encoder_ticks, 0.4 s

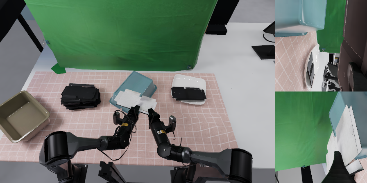R joints 67 70 -27 77 -51 38, 262 -101 206, 92 26 -29, -28 -8 -96, 40. L joints -70 98 -49 -69 -52 -48, 300 -28 192, 91 -33 -24, 23 -5 97, 1. Camera -101 -39 941, 56 1 -83, 2 -100 0
2813,2842,1744,2929,1464,2481,40,1254,3159,1490,1267,1457,1499,1

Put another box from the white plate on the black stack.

2916,2799,1762,3028,1377,2424,40,1330,3084,1589,1377,1456,1668,0
